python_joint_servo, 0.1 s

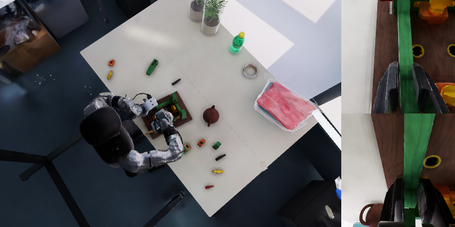R joints -80 -39 89 -8 -28 0 73, 281 -55 34, 26 -9 -96, 16 99 -5, 14. L joints -21 32 -40 -33 -83 44 75, 260 54 34, 71 -12 -70, -17 -98 0, 14. Camera 107 -282 1257, 15 21 -97, 79 -61 -1
right.servo_j([-1.395, -0.687, 1.554, -0.141, -0.486, 0.007, 1.279])
right.gripper.move(0.014)
left.servo_j([-0.374, 0.558, -0.692, -0.581, -1.456, 0.772, 1.315])
left.gripper.move(0.014)

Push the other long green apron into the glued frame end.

right.servo_j([-1.396, -0.680, 1.555, -0.096, -0.477, -0.017, 1.266])
right.gripper.move(0.000)
left.gripper.move(0.000)
